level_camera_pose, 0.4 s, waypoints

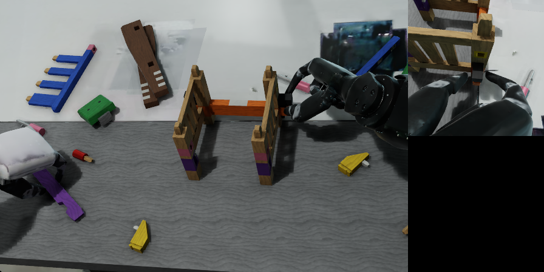R 2 666 579, -70 70 12, 12 -5 99, 23, tips 2 90 172, 5 137 185, -7 91 119, -28 92 121, -46 95 119. L -396 711 506, 0 100 0, 75 -1 66, 20, tips 14 105 163, 16 151 170, 22 103 108, 41 105 108, 58 110 105. Camera 720, -15 77 62, 98 19 0
R500667395430570512512495599023t500500500i500500500m500500500r500500500l500500500 L401678377500600500575499566020t500500500i500500500m500500500r500500500l500500500

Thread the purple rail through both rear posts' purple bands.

R500667395430570512512495599030i500499500 L410666376509599514578484561000
